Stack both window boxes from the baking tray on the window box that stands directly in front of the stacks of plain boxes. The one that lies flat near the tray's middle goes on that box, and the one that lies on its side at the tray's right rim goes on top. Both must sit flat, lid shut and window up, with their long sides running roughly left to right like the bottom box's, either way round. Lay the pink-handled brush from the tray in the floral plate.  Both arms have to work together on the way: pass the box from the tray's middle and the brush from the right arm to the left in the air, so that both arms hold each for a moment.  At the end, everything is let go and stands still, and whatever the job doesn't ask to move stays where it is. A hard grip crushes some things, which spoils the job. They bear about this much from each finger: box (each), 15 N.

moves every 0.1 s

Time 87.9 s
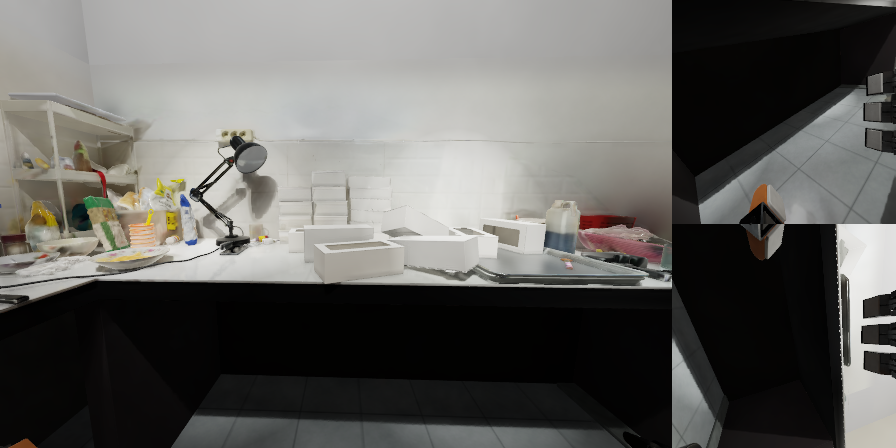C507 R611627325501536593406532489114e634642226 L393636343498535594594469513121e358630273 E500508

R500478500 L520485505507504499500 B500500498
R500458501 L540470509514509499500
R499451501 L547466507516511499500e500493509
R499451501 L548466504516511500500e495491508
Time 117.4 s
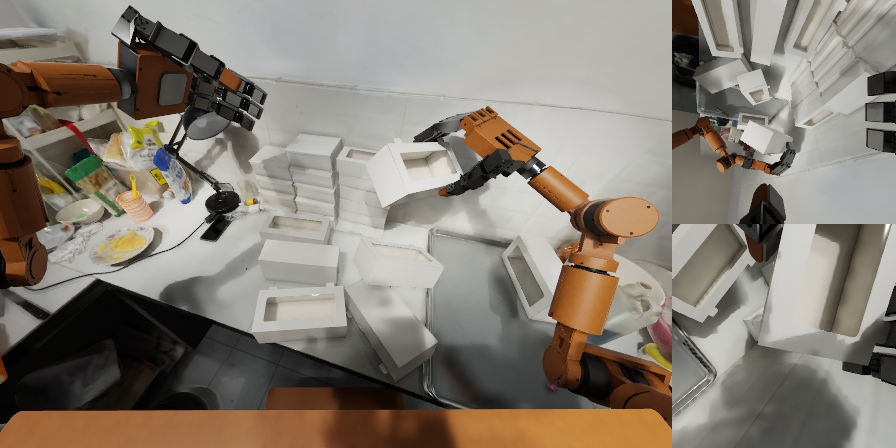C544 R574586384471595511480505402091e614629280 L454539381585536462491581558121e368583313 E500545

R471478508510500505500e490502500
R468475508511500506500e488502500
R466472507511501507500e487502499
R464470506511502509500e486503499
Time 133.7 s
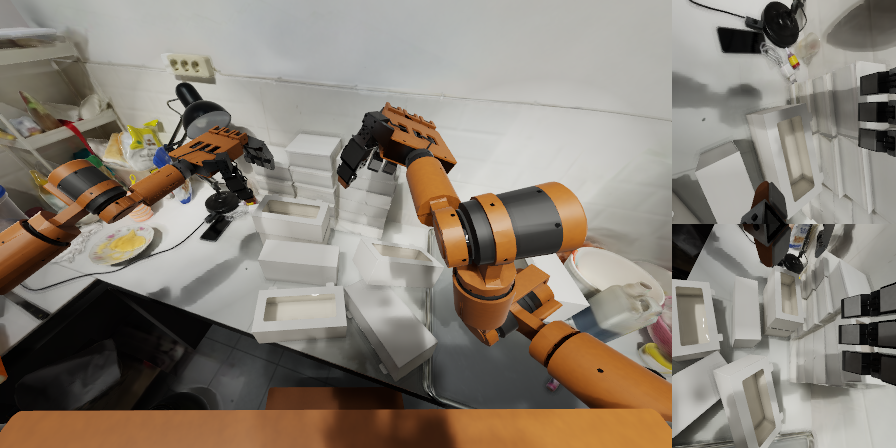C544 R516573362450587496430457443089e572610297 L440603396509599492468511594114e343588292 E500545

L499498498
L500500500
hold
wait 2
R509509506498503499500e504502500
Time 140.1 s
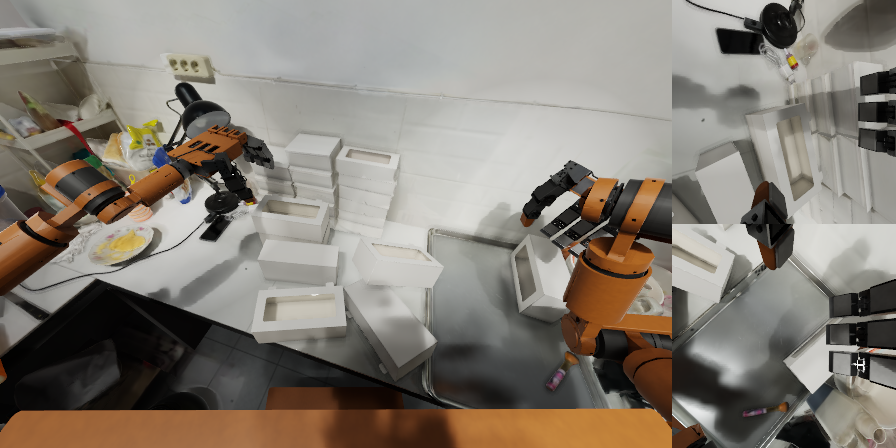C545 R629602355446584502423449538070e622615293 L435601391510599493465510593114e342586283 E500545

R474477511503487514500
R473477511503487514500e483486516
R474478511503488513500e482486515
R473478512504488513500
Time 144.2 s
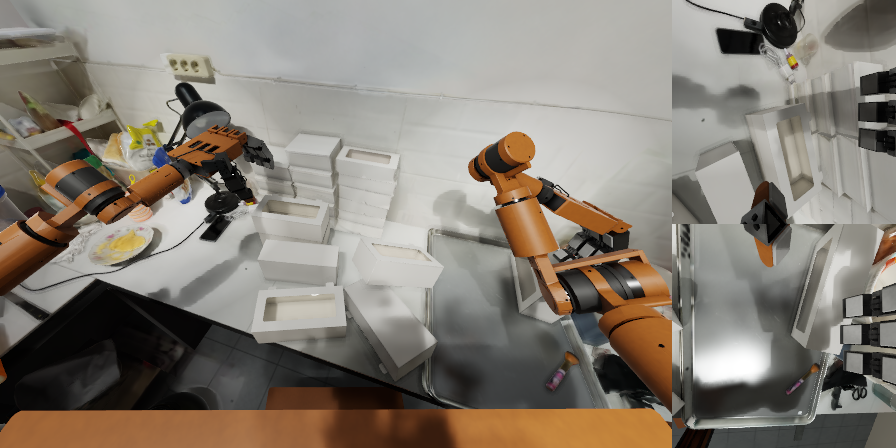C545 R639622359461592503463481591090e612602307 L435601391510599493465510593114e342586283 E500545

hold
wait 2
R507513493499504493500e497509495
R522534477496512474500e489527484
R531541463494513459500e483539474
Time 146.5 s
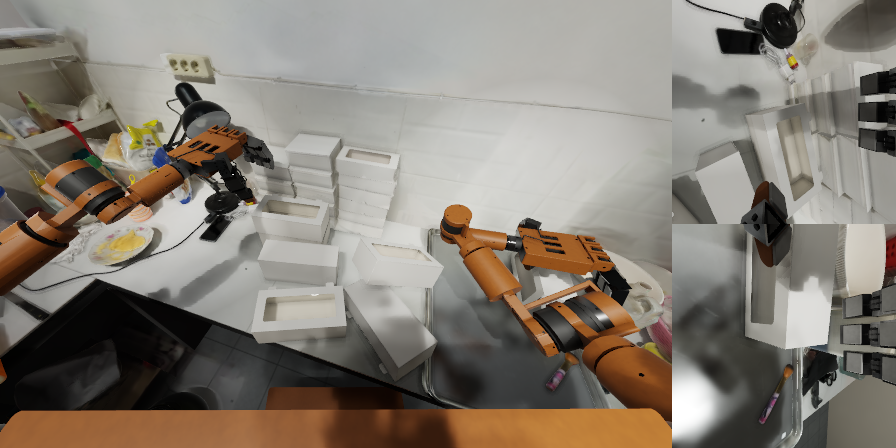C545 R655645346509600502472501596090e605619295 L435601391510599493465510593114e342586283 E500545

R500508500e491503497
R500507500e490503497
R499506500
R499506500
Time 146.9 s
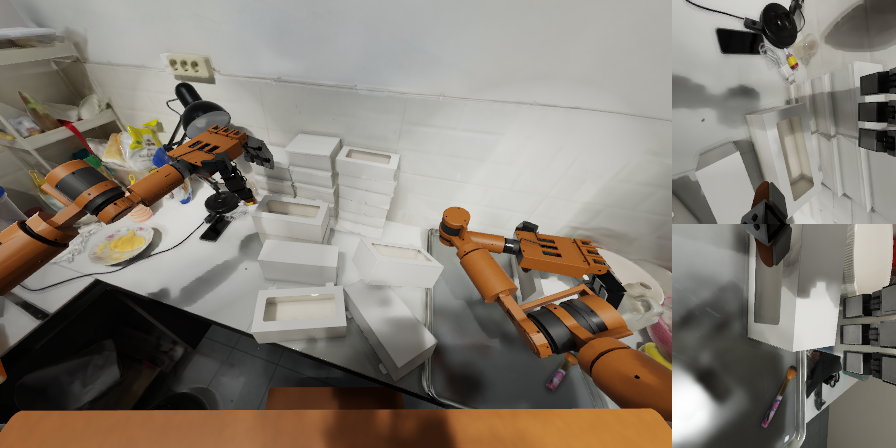C545 R655648346509600502472501596090e602619294 L435601391510599493465510593114e342586283 E500545

R500506500
R500505500
R500504500
R500504500
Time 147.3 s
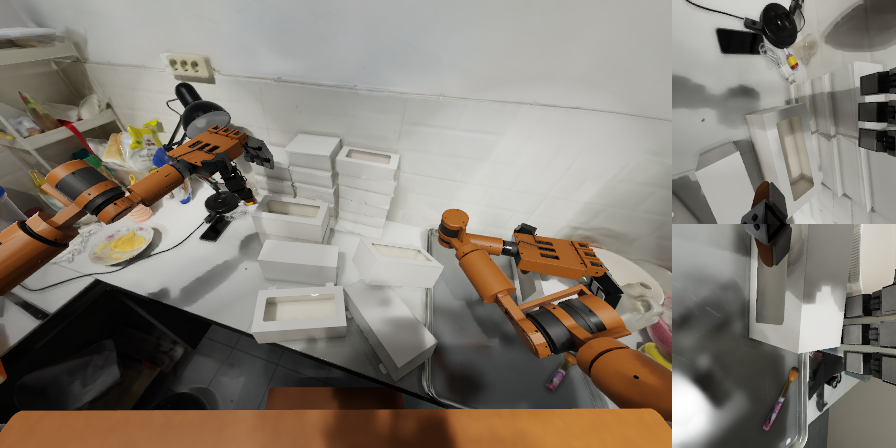C545 R655650346509600501472501596090e602619294 L435601391510599493465510593114e342586283 E500545

R500504500
R500503500
R500503500
R500503500
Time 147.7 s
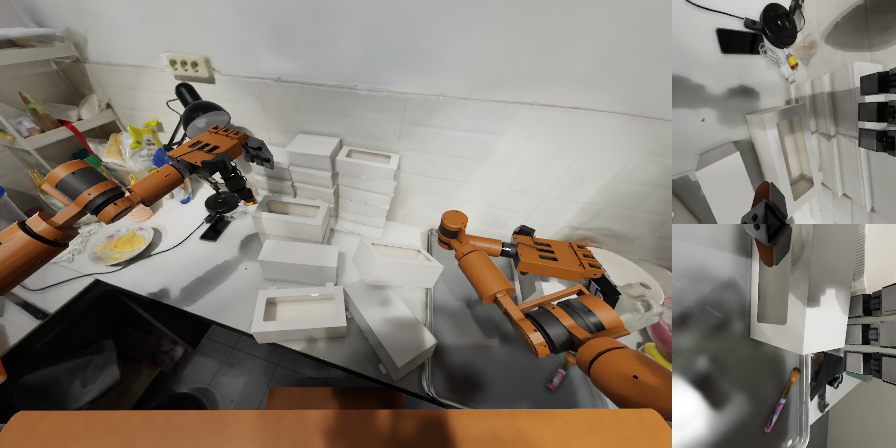C545 R655651346509600501472501596090e601619294 L435601391510599493465510593114e342586283 E500545

R499502500
R499502500
R500503500e494502498
R500503500e494502498
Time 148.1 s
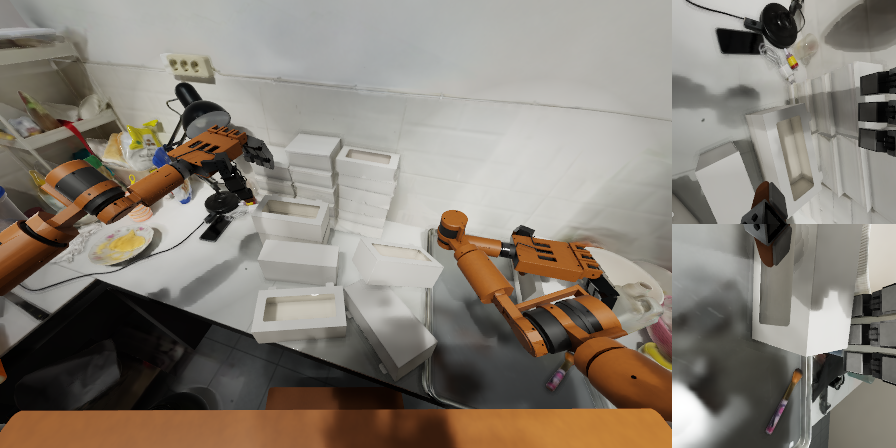C545 R655652346509600502472501596090e600619295 L435601391510599493465510593114e342586283 E500545

hold
R500500499500499500494
R500500500500499500494
hold
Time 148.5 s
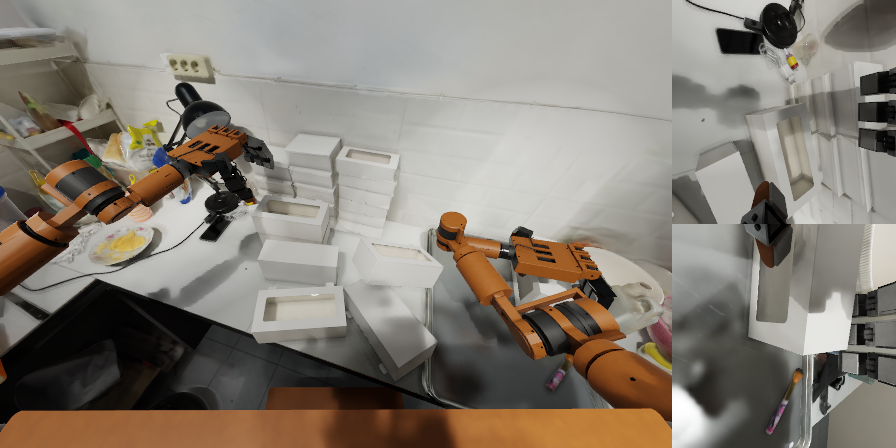C545 R654653346509600501471501596084e600620294 L435601391510599493465510593114e342586283 E500545

hold
hold
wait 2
R501500499500498500494
R502500499500496500494
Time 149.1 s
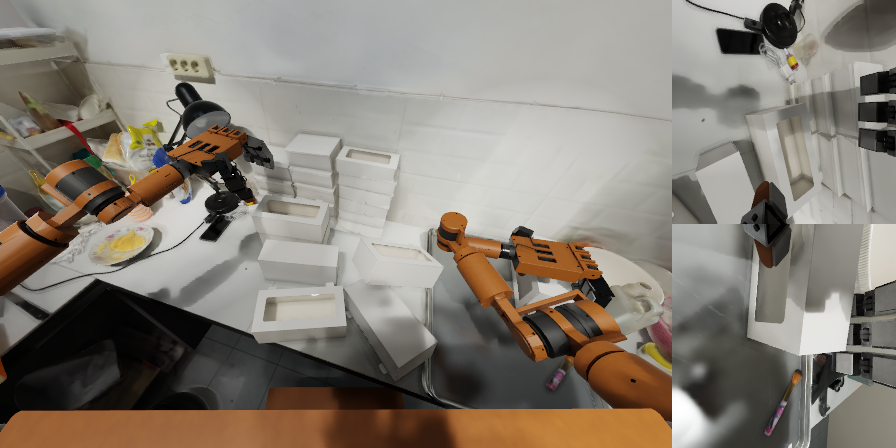C545 R655652346508600502469501595077e600621292 L435601391510599493465510593114e342586283 E500545

R502500499500495500490
R503500499500495500494
R503501498500496500500
R502501499500498500496
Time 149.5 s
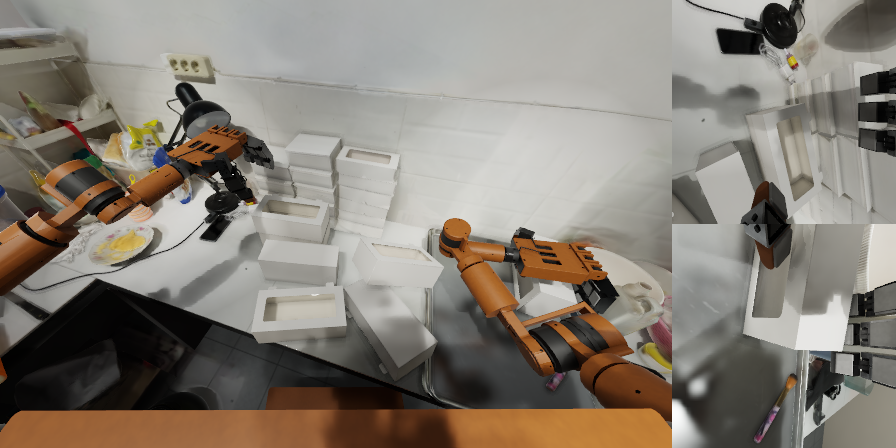C545 R656652346509600503463500593069e603625288 L435601391510599493465510593114e342586283 E500545

hold
hold
hold
hold
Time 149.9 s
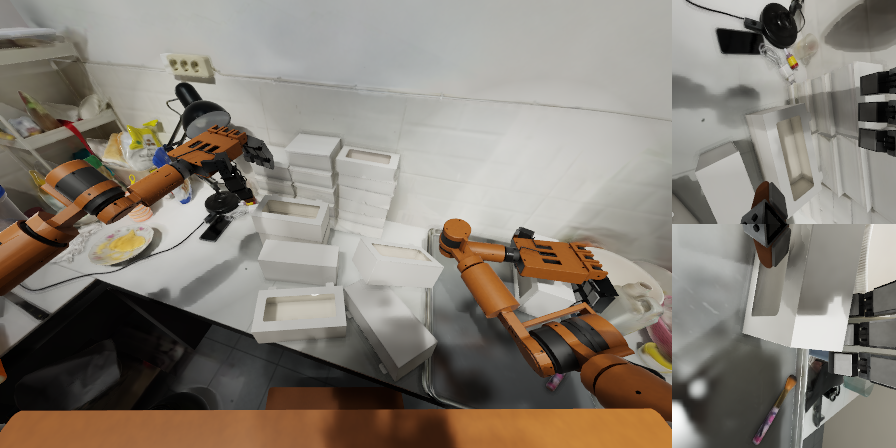C545 R656652346509600503463500593066e603625288 L435601391510599493465510593114e342586283 E500545

hold
R498492500
R496484501
R494474503
R493466504
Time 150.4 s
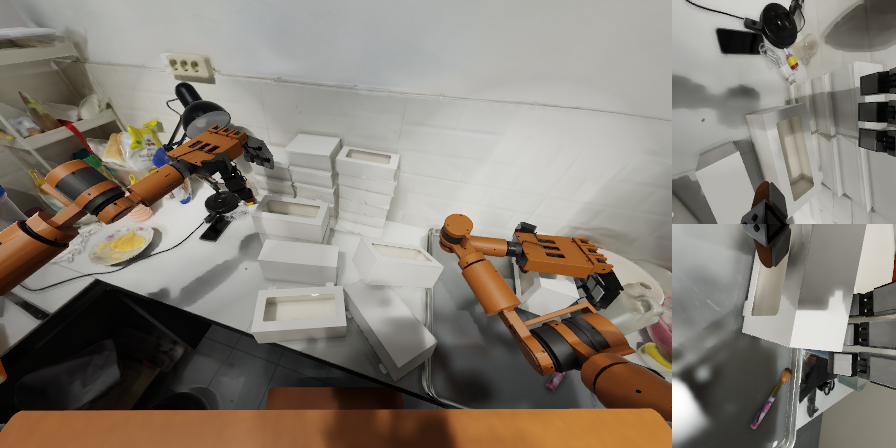C545 R654645346508600501463502593066e604625288 L435601391510599493465510593114e342586283 E500545

R491459504503494504500
R490456502504488510500
R489463502505486512500
R488474501505487512500
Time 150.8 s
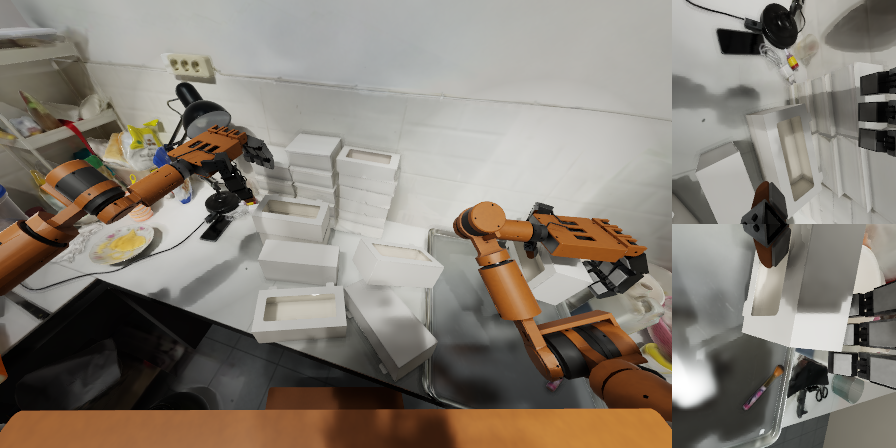C544 R651631345493600506452491587066e608628285 L440603396509599492468510594114e343588291 E500545

R486479501504487512500
R485479503504486512500
R484479504504486512500
R484480504505487512500
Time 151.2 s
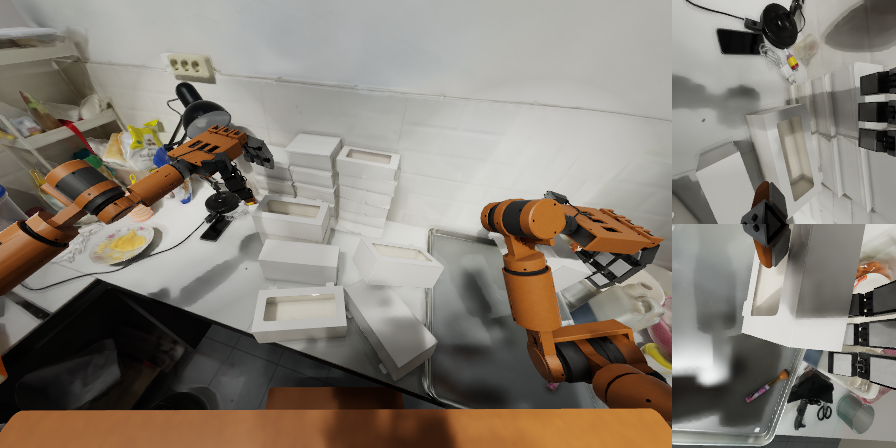C544 R645622346474596508438477575066e609628285 L440603396509599492468510594114e343588291 E500545

R483480504505487513500
R482480504504486513500
R481480506504486512500
R481481506505486512500
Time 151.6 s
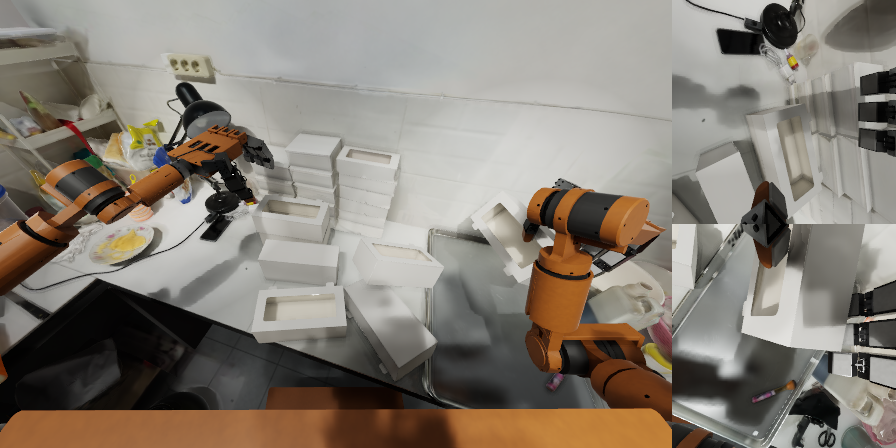C545 R635612349455589504428462558066e607623289 L435601391510599493465510593114e342586283 E500545

R481481507505486513500
R480482507504487513500
R480482507504487512500
R481482507504487512500
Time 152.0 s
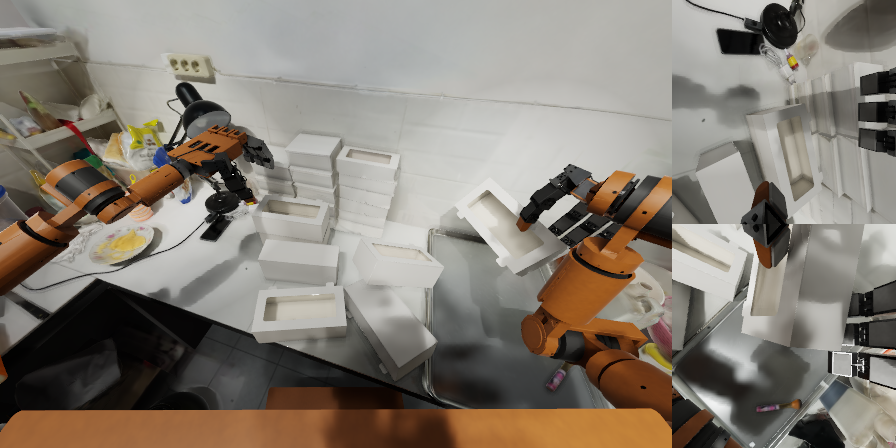C545 R627605351440580498426446541066e605618294 L435601391510599493465510593114e342586283 E500545

R481483508504487512500
R480482509504487513500
R480483509504487513500
R479482509504487513500
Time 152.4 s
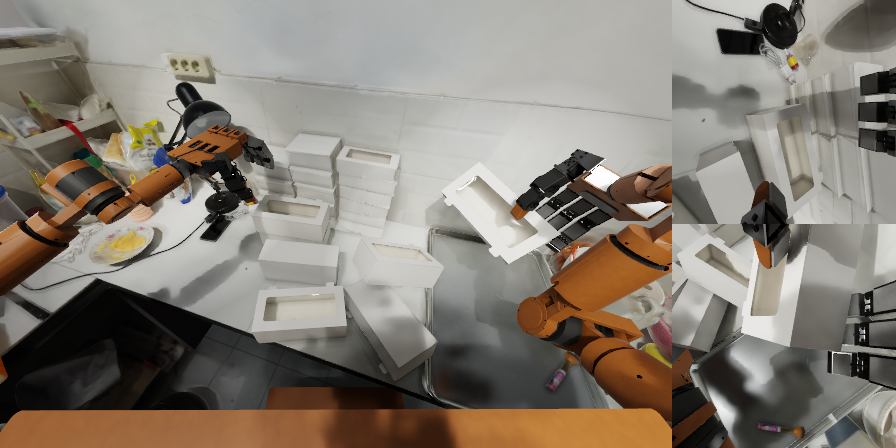C545 R620598354429570490430433525066e603613299 L435601391510599493465510593114e342586283 E500545

R478483509504487512500
R479483510504487512500
R481484509503487512500e503487509
R481485509503488511500e505489507
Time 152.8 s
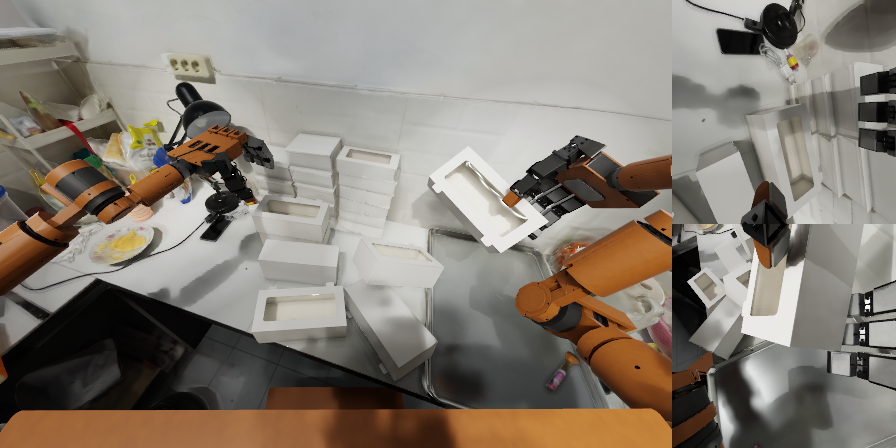C545 R609591358420556476441419507066e602606303 L435601391510599493465510593114e342586283 E500545

R490491505502494506500
R498497502
hold
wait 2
L516494495505505503500e504502503
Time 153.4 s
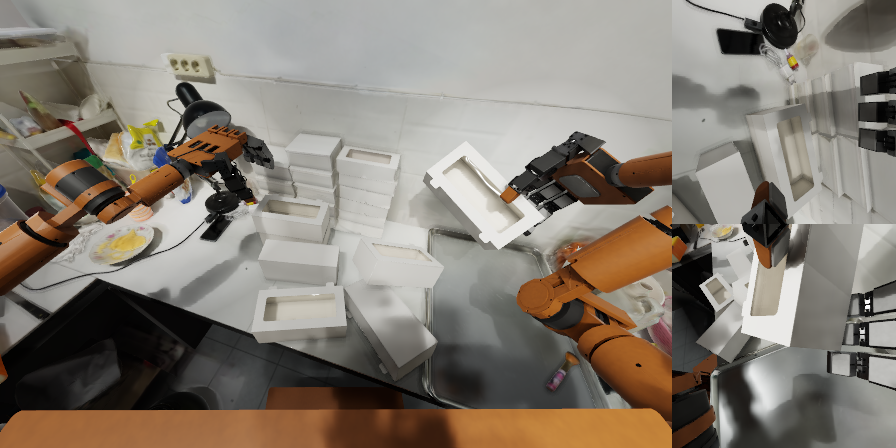C545 R608590359419553474444417505066e602605304 L436600391508599494466508594114e343586284 E500545

L558478479519517508500e515507512
L602457454533529511500e527513520
L616445433542533511500e534515524
L605444424541530507500e534514521
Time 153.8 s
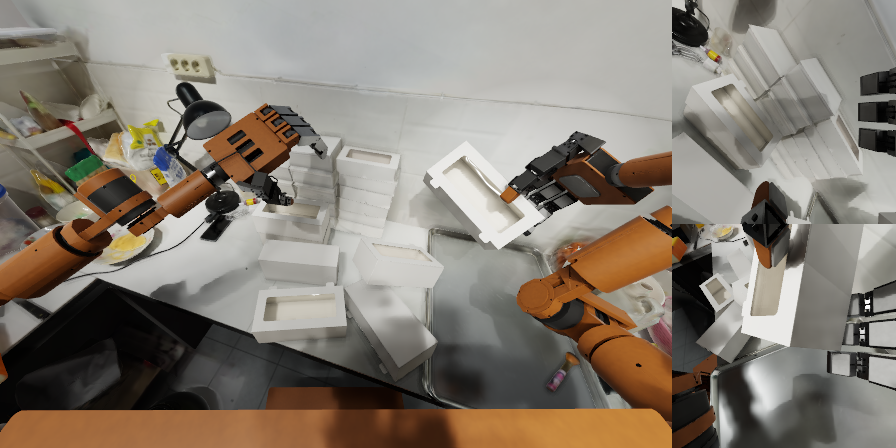C544 R611592359418553477444417506066e604607304 L480584373501591541509459591114e353593299 E500545

L566461443528520503500e524509514
L527483473511509500500e510503506
L504497496
hold
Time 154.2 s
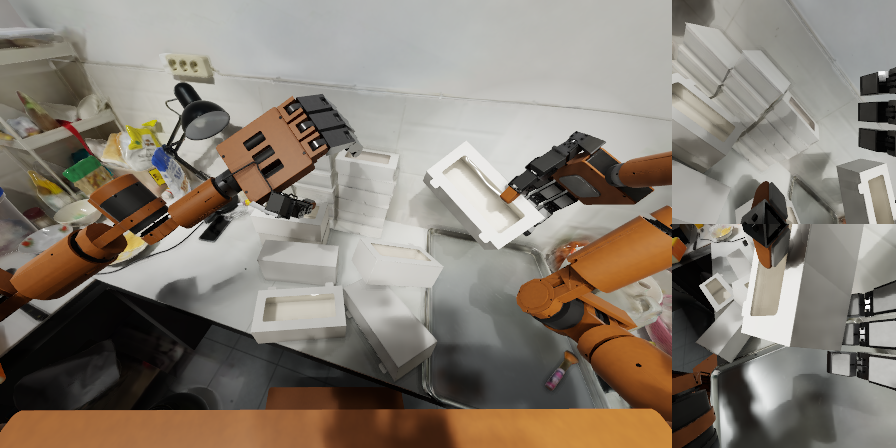C545 R608590359419553474444417505066e602605304 L488575359505583556518444581114e357592294 E500545

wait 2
R495501503e498502499
R481502510502499499500e492505497
R462503519504498498500e484510493
R443505525505496499500e478514490
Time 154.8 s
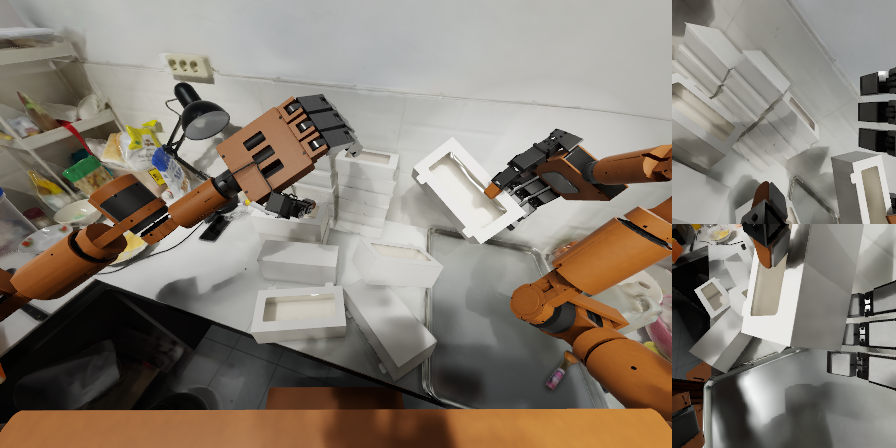C545 R597590365420554476444417501066e598608302 L488575359505583556518444581114e357592294 E500545

R426507526507495499500e474516487
R411508522508493500500e472518484
R402507514509491502500e472517482
R396507505509489504500e472516481
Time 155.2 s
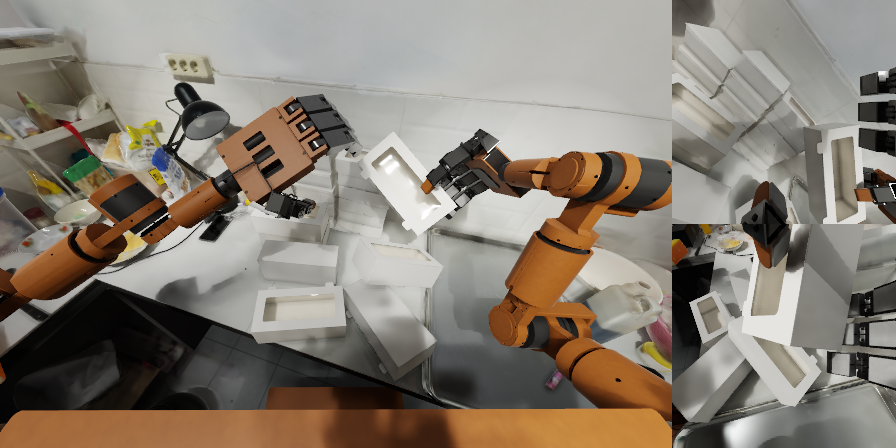C545 R559592373421555475447417484066e587615295 L488575359505583556518444581114e357592294 E500545

R399506496508489505500e475514481
R411505489507490505500e479511483
R431504487505491505500e484509486
R459502490503494503500e491505492
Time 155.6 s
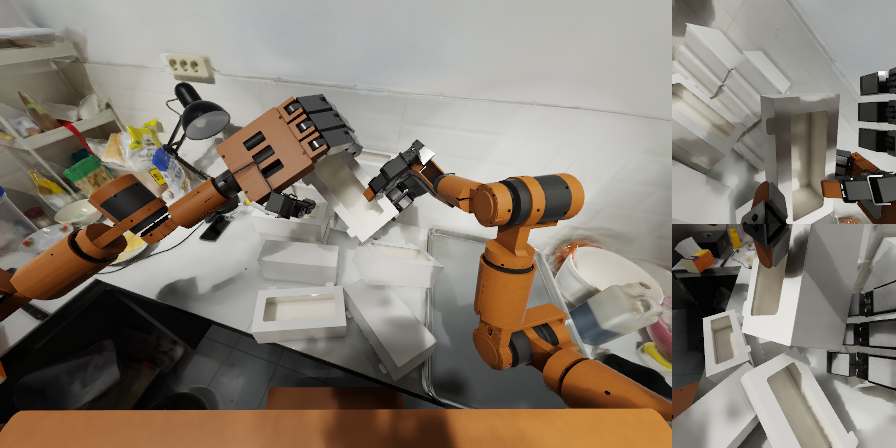C545 R527594369420552469456415471066e579619289 L488575359505583556518444581114e357592294 E500545

R484501495e496501497
R497500499
hold
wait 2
R499495492499501501500
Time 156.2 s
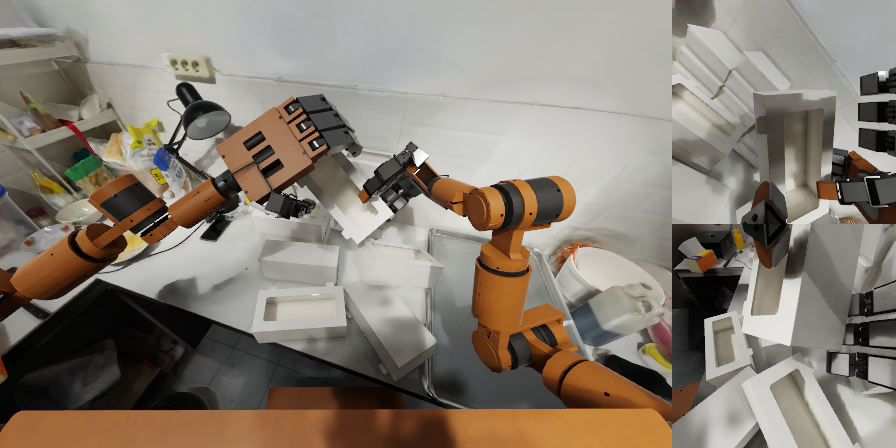C544 R527597371420552470456415471066e580622289 L491577363506583556521444580114e359595301 E500545

R499491485
R499489482e504494508
R499487482e507493511
R500488484
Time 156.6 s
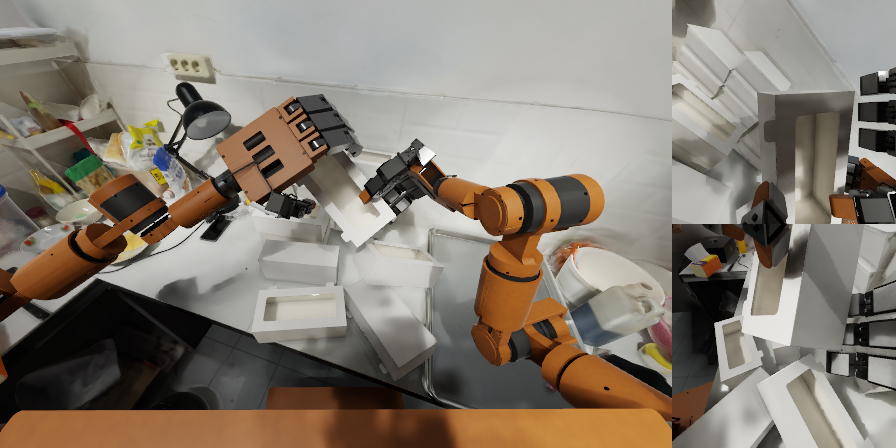C544 R526591363419551471457414472066e580619291 L491577363506583556521444580114e359595301 E500545

R500489485
R500490486
R500490487e503492509
R500490487e504491510
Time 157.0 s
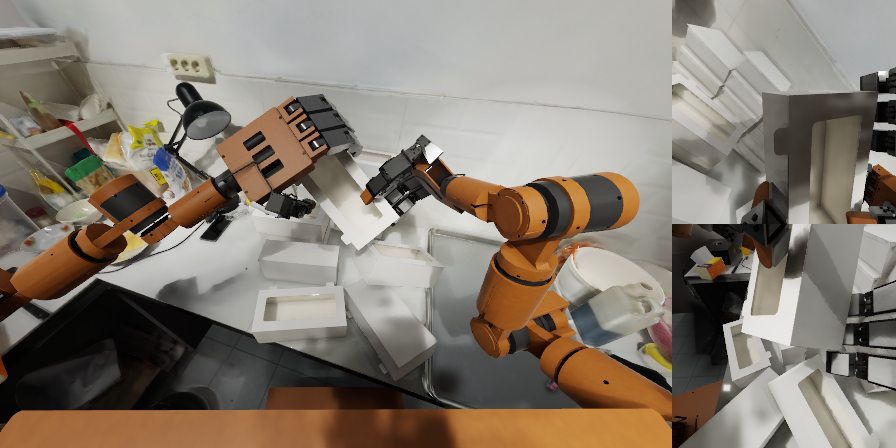C545 R523585355420550468458414471066e578615293 L488575359505583556518444581114e357592294 E500545

R500491488
R500495493
R500499498
hold
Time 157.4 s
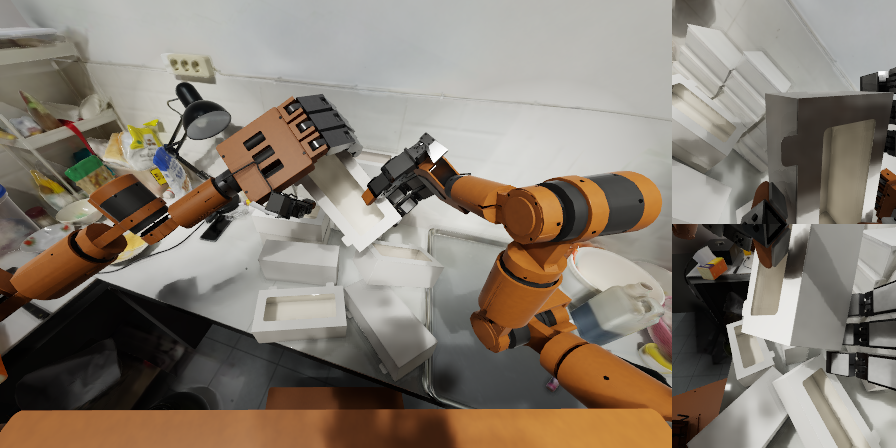C545 R523583353420551468458414470066e578613295 L488575359505583556518444581114e357592294 E500545

hold
L500500501500500500494
L501500502500500500494
L502500502500500500488
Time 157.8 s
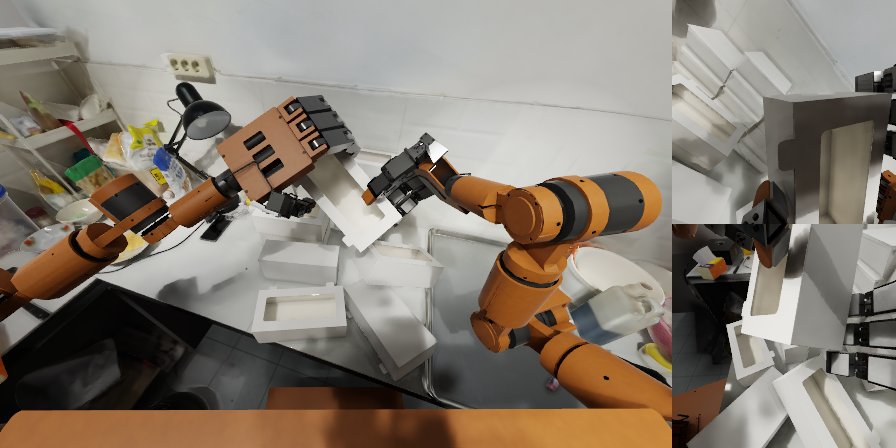C545 R523583353420551468458414470066e578613295 L488575360505583556518444581102e357592294 E500545

L501500502500500500488
hold
hold
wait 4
R500500500500500500532
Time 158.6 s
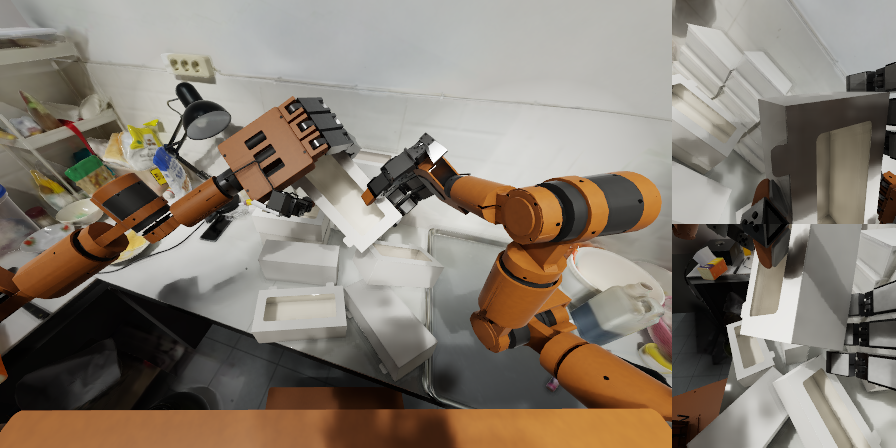C545 R523583353420551468458414470077e578613295 L488575361504583556518445581096e358592294 E500545

R500500500500500500532
R500500501500500500509
hold
hold
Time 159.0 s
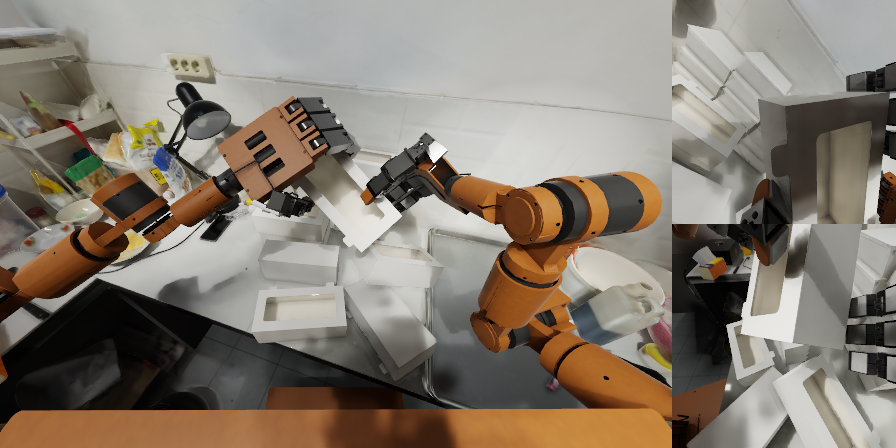C545 R523583353420551469458414470097e578613295 L488575361504583556518444581096e358592294 E500545

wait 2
R500497495
R500493491
R517482503
R536473517
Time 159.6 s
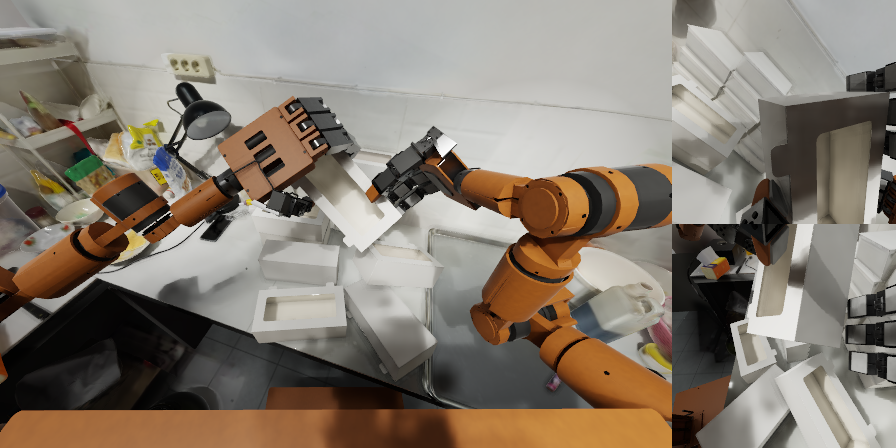C544 R531580355419551470456415472097e580611299 L491577364506583556520444581096e359594302 E500545

R543469522
R543469522
R531468516500500501460
R519468509500500501460
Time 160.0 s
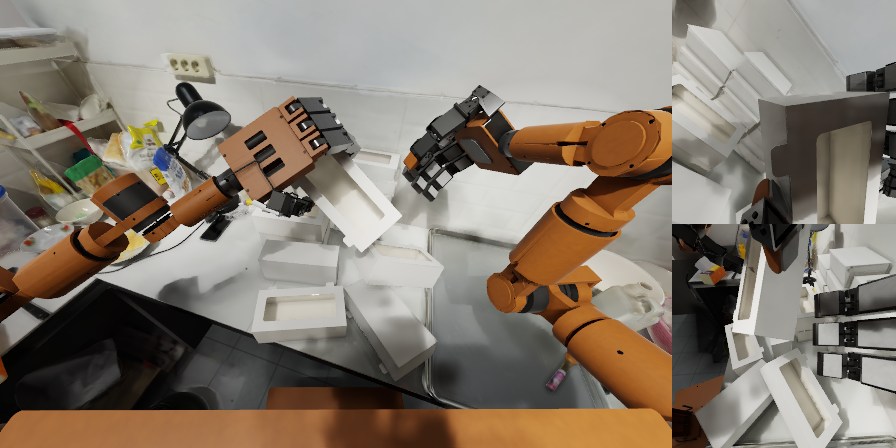C545 R543567361419550469458414471049e585600306 L488575361504583556518444581096e358592294 E500545

R508481504500500500492
R503494502500501500483e496495501
hold
hold
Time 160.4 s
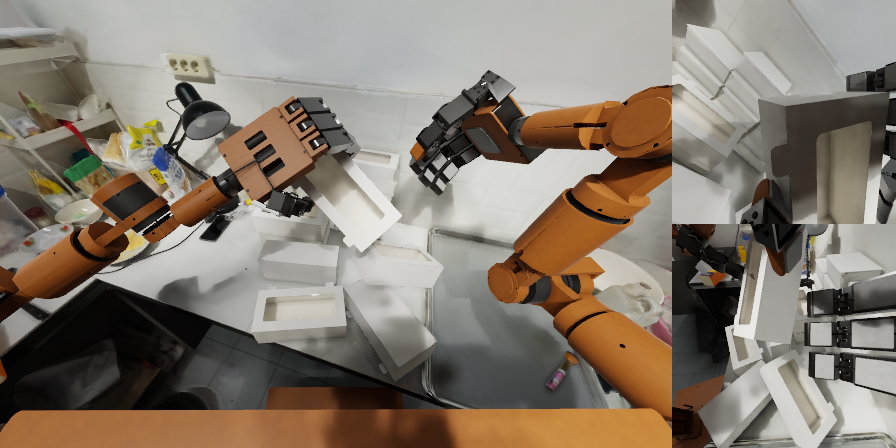C545 R544562361420551469458414471040e585595309 L488575361504583556518444581096e358592294 E500545

hold
hold
hold
L495504508496497500500e499499500
L480516528486491499500e497497499
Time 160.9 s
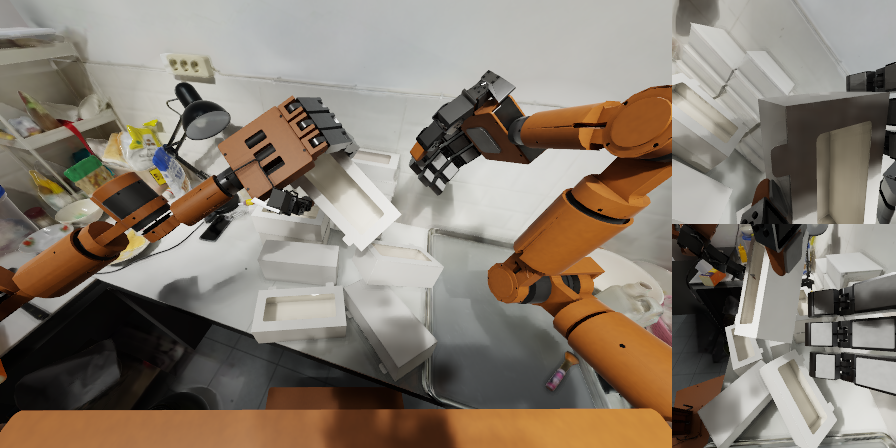C545 R544562361420551469458414471041e585595309 L486577363503586551515449585096e357592294 E500545

L461531550475485496500e493495497
L444541561466479493500e490494496
L431546561463474491500e489493496
L426547553462473488500e489492495
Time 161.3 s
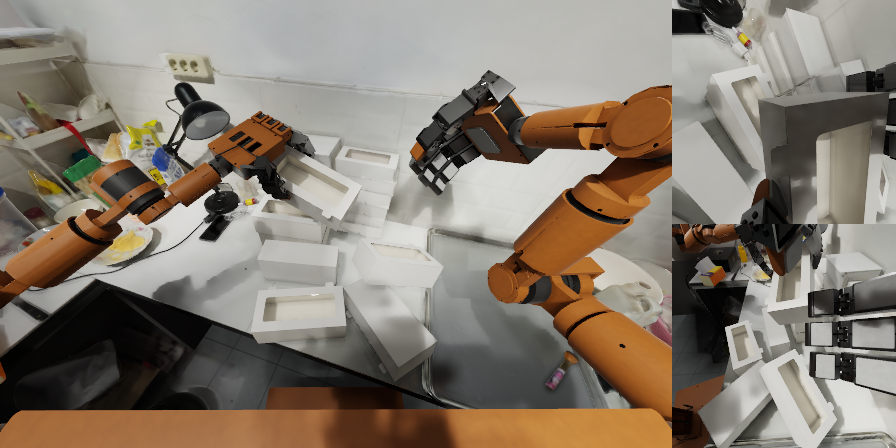C545 R544562361420551469458414471041e585595309 L461595388506600504481497598096e354589293 E500545

L430541541467475488500e490493496
L444532527474480489500e492494496
L466520514484487493500e495496498
L487507504493495497500e498498499
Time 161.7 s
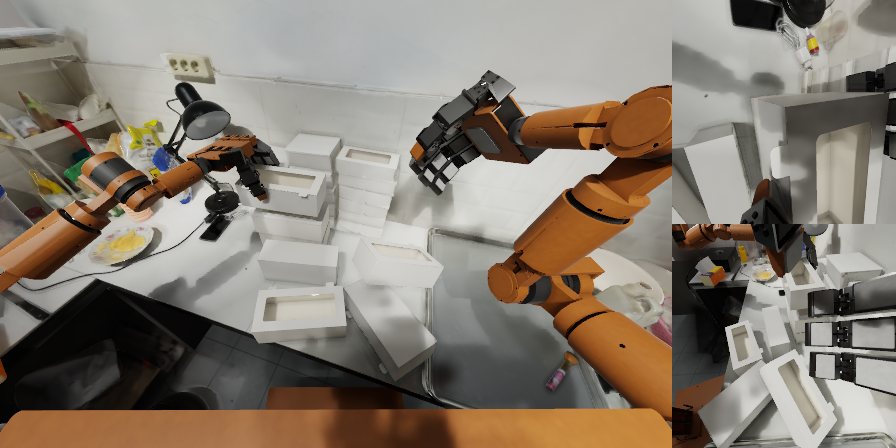C545 R544562361420551469458414471041e585595309 L441607397521595476459531586096e351587292 E500545

L498500500
hold
hold
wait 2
L502512505e504507500
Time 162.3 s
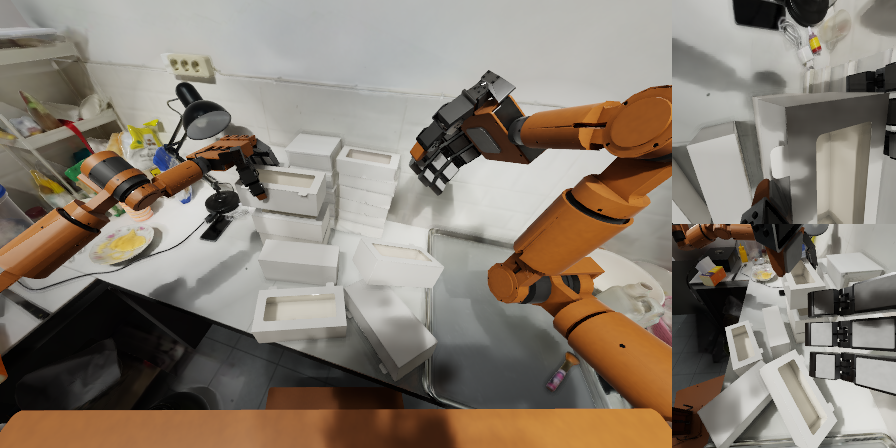C545 R544562361420551469458414471041e585595309 L441607398522595476459531586096e351588292 E500545

L506536512e513518501
L507543511e514520500
L503523505e507510500
L502505501
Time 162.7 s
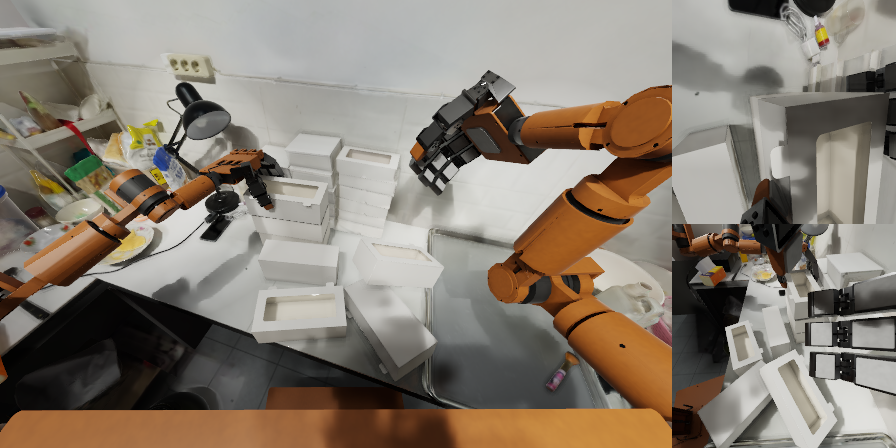C545 R544562361420551469458414471041e585595309 L443619401521594475459532585096e355593292 E500545

hold
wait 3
L499501500
L500502500
L500503500
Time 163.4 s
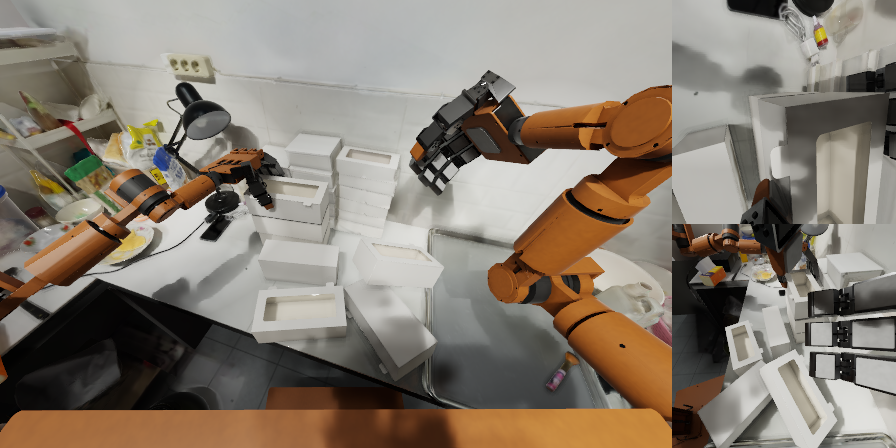C545 R544562361420551469458414471041e585595309 L443619401521594475459532586096e355593292 E500545

L500503500
L500503500
L500503500
L500502500
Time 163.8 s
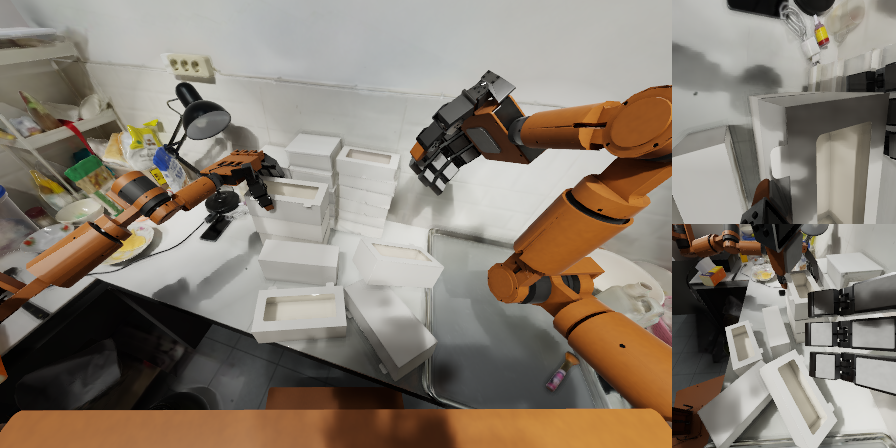C545 R544562361420551469458414471041e585595309 L443620401521595475459532586096e355594292 E500545

L500502500
L500503500
L500503500
L500502500
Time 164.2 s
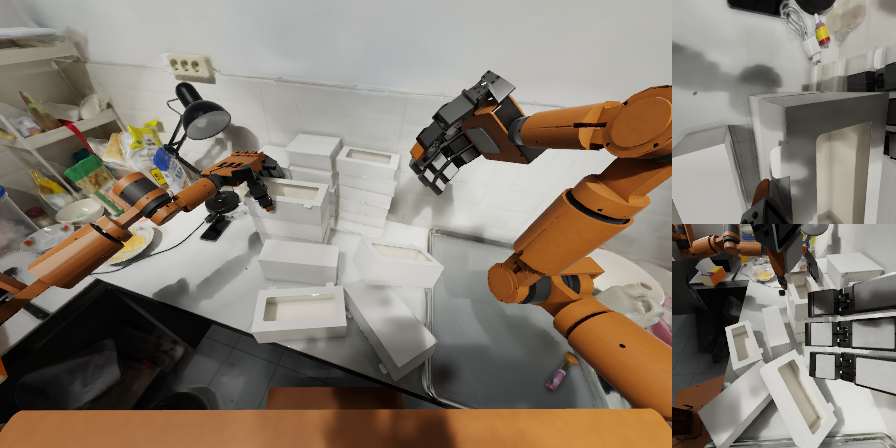C545 R544562361420551469458414471041e585595309 L443621401521594475459532586096e355595291 E500545

L500503500
L500503500
L500502500
L500503500
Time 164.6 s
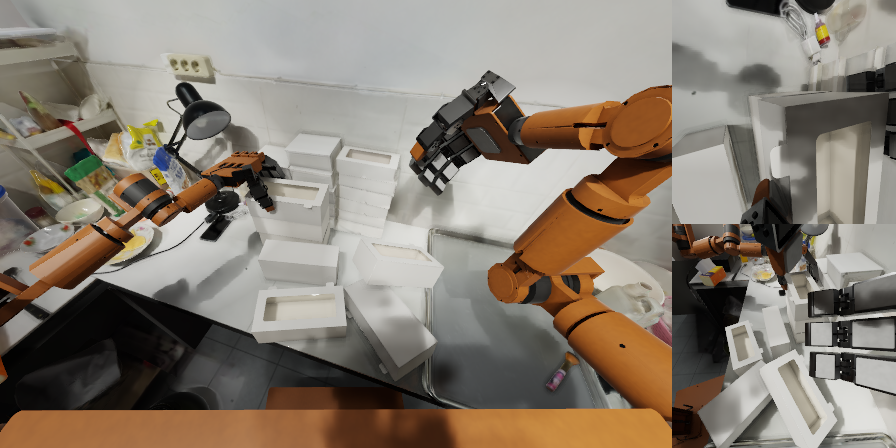C545 R544562361420551469458414471041e585595309 L443621401522594476459532586096e355595291 E500545

L500503500
L500500500
L500500500
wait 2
L500500500500500500519
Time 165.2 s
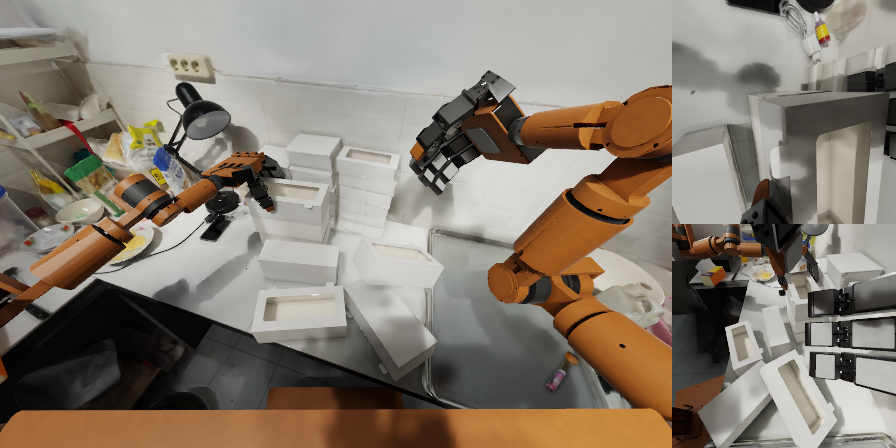C545 R544562361420551469458414471041e585595309 L443621401522594476459532586103e356595291 E500545

L500501500500500500519
L500501500500500500505
hold
hold
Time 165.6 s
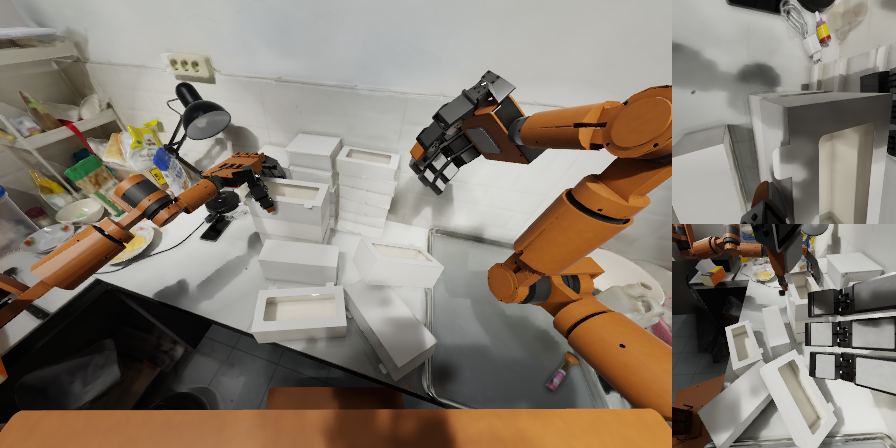C545 R544562361420551469458414471041e585595309 L443622401522594475459532586114e356597291 E500545

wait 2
L500494498508500499500
L499489497516500497500
L498488496510500498500
L498488496
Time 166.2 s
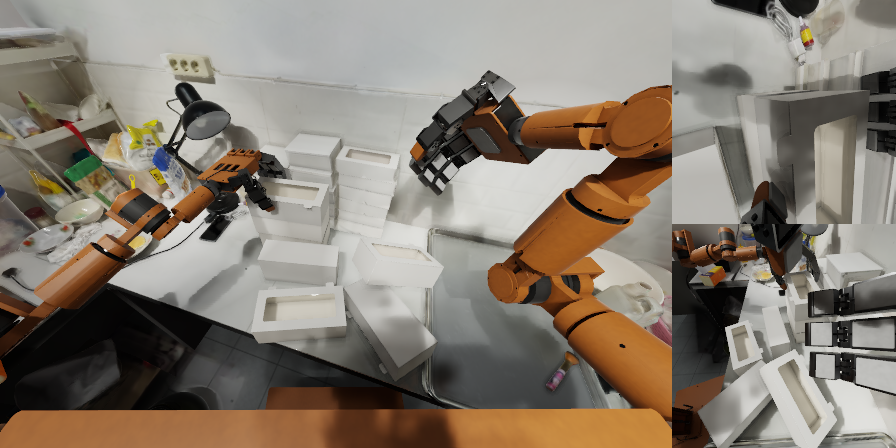C545 R544562361420551469458414471041e585595309 L443618400524596488460521589114e356603286 E500545

L499467497
L500448498500500498500
L501443489497499491460
L500446479494498486460
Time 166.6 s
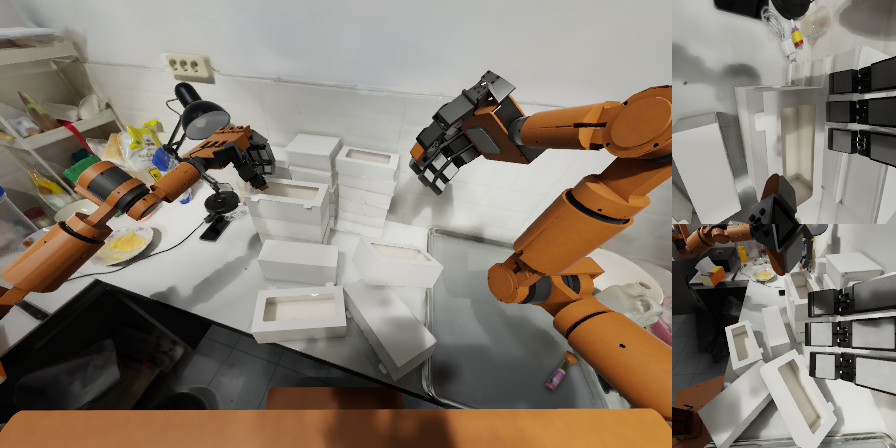C545 R544562361420551469458414471041e585595309 L444597396533593485461527588072e352594289 E500545

L499463479494498488478
L499473483496499491470
L500488490498500495506
L499498498
